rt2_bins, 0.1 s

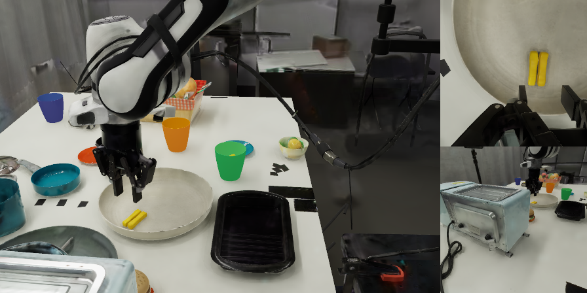R 631 -264 82, 0 0 -100, -90 44 0, 44. Camera 413 460 566, 4 -89 -46, -100 -4 0

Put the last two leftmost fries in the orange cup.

0 128 126 124 127 128 127 125
